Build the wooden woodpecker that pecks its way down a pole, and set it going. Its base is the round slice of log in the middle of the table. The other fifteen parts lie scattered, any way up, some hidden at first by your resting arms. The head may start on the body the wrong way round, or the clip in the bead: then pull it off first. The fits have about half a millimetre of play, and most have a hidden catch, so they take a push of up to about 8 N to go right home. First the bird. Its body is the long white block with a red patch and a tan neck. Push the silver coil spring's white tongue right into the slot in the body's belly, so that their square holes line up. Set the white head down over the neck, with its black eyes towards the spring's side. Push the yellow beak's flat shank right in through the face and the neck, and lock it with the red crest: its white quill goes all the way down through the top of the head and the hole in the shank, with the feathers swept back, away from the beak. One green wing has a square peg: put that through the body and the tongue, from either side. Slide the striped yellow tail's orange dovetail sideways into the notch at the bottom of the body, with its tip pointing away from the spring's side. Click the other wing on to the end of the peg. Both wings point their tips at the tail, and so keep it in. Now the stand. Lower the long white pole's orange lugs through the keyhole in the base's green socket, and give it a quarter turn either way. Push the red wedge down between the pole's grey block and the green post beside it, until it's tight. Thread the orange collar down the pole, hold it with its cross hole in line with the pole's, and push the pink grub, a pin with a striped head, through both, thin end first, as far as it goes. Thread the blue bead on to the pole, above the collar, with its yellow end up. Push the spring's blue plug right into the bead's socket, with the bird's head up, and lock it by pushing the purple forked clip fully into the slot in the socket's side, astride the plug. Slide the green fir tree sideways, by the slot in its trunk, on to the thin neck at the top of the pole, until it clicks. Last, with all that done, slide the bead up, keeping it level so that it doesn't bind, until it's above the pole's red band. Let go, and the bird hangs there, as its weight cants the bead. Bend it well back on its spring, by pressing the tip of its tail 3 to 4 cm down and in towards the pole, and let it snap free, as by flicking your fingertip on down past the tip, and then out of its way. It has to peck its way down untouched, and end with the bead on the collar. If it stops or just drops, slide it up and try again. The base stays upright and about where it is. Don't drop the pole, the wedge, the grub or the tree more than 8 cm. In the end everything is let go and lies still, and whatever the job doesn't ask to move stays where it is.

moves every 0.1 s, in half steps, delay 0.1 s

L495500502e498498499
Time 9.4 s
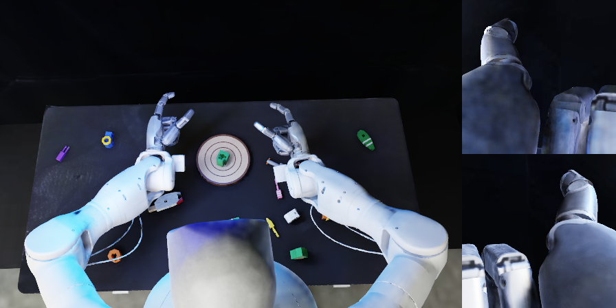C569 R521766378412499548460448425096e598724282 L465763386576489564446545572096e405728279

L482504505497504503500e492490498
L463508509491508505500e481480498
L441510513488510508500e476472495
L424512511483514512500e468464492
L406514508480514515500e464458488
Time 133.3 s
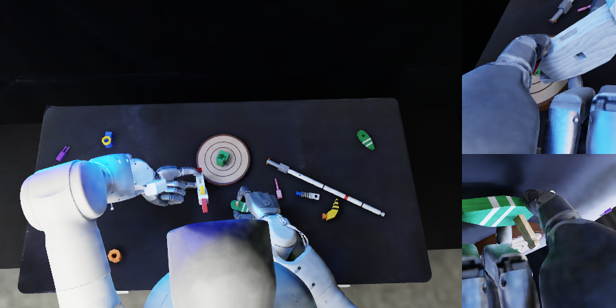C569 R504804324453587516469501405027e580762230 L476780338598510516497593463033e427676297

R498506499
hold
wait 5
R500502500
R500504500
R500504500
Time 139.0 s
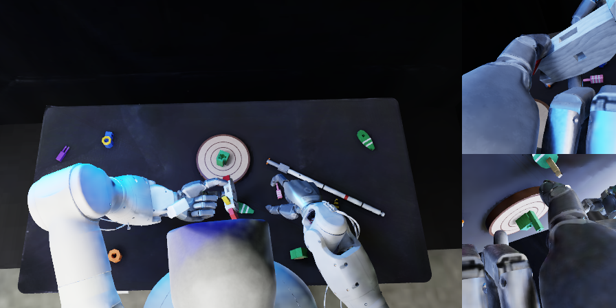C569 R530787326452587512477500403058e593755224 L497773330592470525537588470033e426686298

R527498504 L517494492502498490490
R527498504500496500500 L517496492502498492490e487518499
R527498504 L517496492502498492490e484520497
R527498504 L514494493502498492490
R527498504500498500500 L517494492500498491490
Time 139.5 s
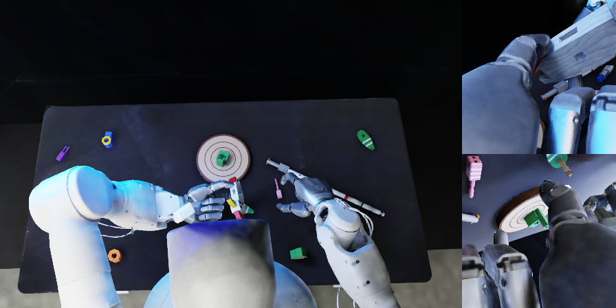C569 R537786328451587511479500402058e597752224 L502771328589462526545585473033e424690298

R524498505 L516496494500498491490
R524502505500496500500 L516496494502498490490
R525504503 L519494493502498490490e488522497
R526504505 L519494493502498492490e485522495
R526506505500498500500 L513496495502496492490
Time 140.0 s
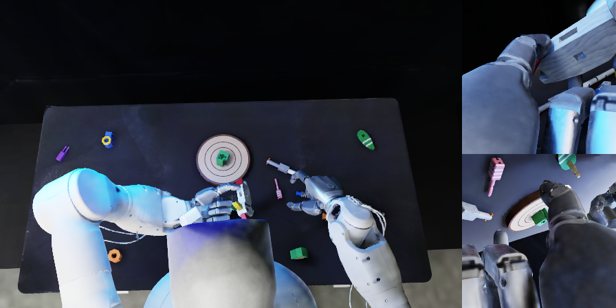C569 R545786329451587510481500402058e600749224 L506770326584454527553581475033e424695299

R524504505500496500500 L514494493502498492490
R522504504 L517494492502500492490
R522502504 L516496494502498492490
R521502503499498502500 L513496495501498494490e487524494
R516502503 L511496496501500494490e482522492
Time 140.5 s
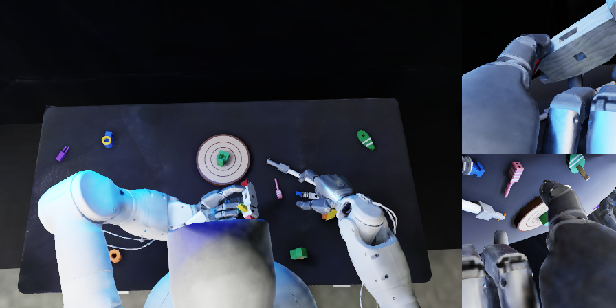C569 R551788330451587509483500402058e603747224 L510769325580447528559577477033e424699298

R510508502500498500500 L509498495501498494490
R504512502 L511496494501498494490
R502512501 L511496494501498494490
R502510501 L511496496501500494490
R502510501502498501500 L511496496501500494490e488520492
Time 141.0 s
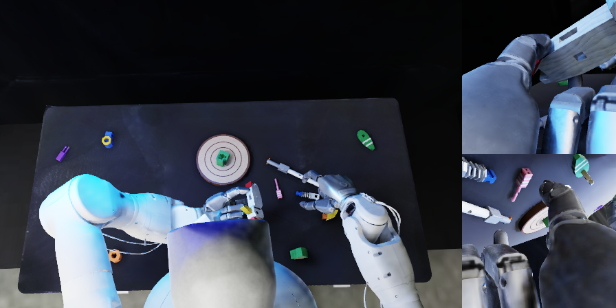C569 R553790330451587508483499401058e604746225 L513768324576443529564574478033e423703298

R502508501 L509498495e484522491
R502508501 L506500496500498496490
R502508501 L508498497
R499506502 L506498496
R499506502500498500500 L505498498502500496490
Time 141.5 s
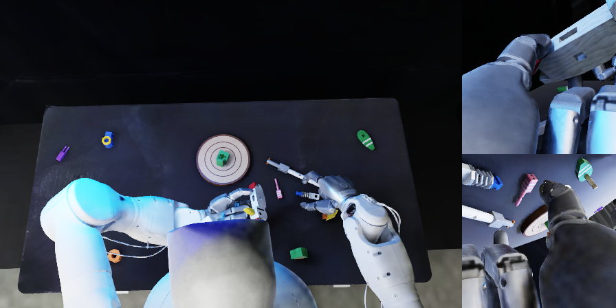C569 R554793330450587508484500401058e604746225 L515767323574440529567571479033e422707297

R502506501 L507498499e492518494
R502506501 L508498497500498496490e488518492
R500506500 L503498497
R500506500 L505498498502500496490
R500506500 L505498498
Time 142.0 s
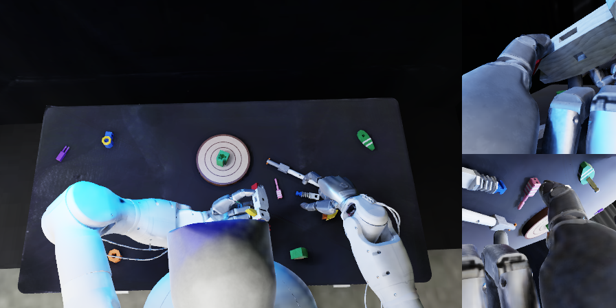C569 R554794330451587507485500401058e604747225 L517766322572437530569569480033e421710296

R500506500 L506498496499500497490
R501506503 L506496496500498496490
R501504503 L505498498e493516492
L503500497e490512493
hold
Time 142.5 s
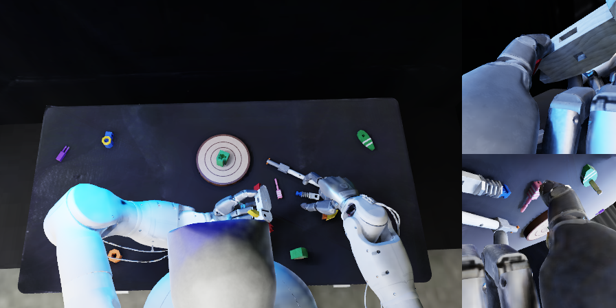C569 R555796330451587507485500401058e603747226 L518766322570435530571568481033e421712295

hold
hold
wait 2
R494508504500498500465
R490516507500500500465
R491516509500502500490
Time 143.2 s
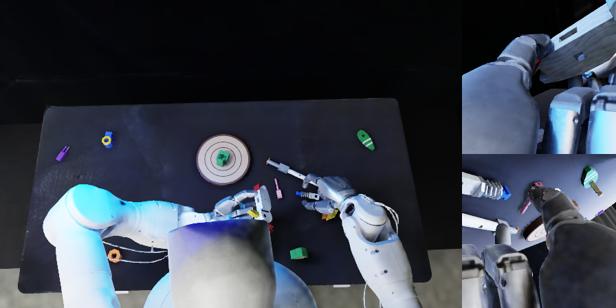C569 R554797331450587507485500401030e603747226 L518766321570435530571568481033e421713295

R494516508
R495510506
R496508505
R495510506
R493510506
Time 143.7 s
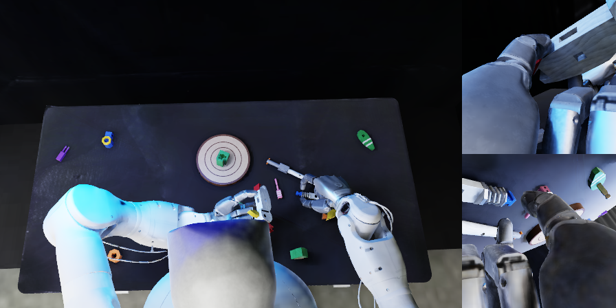C569 R552800333451587507485500401023e601749228 L518766321570435530571568481033e421713295

R496508505
R496508505500502500500
R496506505
R496506505
R498506504
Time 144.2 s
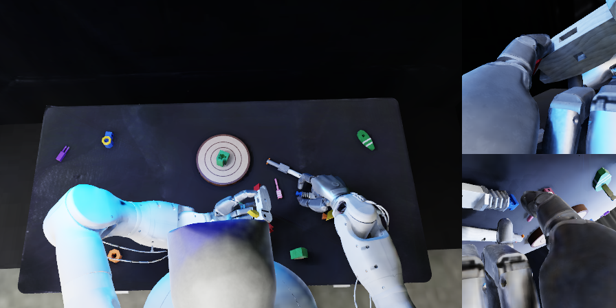C569 R551803334450587508484500401023e599751229 L518766321570435530571568481033e421713295

R499504502
R499504502
R499506502
R498508499
R498508499
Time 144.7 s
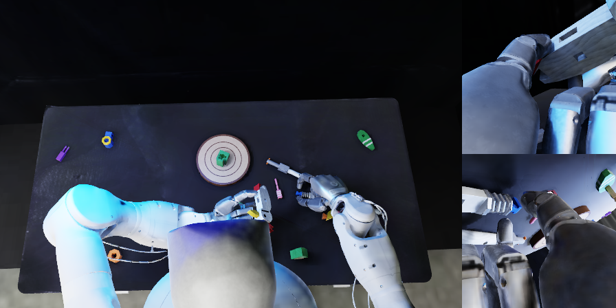C569 R551804335451587508484500401023e599751230 L518766321570435530571568481033e421713295

R497506501
R497506501
R498506499
R498504499
R497506501
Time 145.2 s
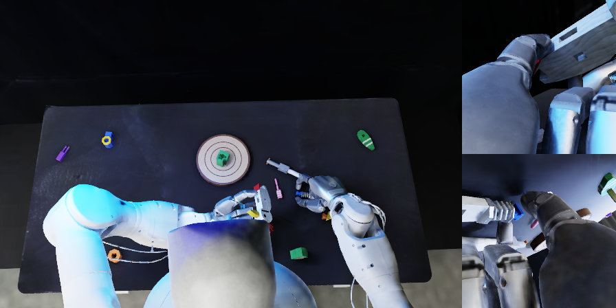C569 R550806334451587508484500401023e598752230 L518766321570435530571568481033e421713295

R499506502
hold
hold
hold
hold
R501502498498500499477
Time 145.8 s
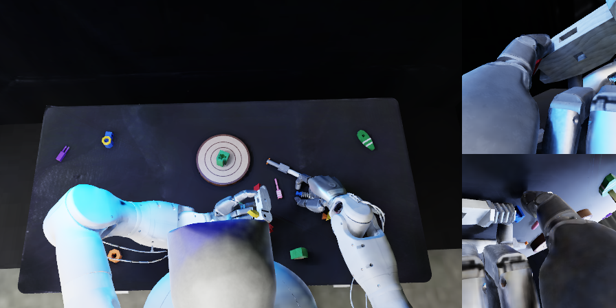C569 R550806335450586508484500401023e598752231 L518766321570435530571568481033e421713295

R501502498498500499477
hold
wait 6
R500488500
R500476500
R500472500
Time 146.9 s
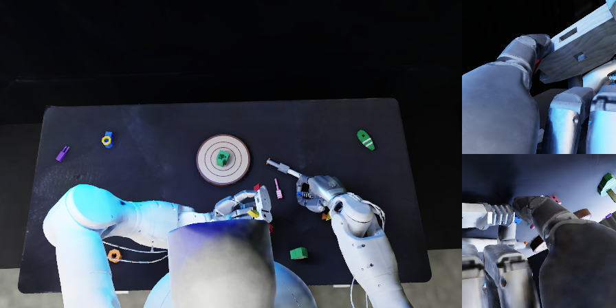C569 R550805334451587507484499401007e598752230 L518766321570435530571568481033e421713295

R500472500
R500472500
R500484500
hold
hold
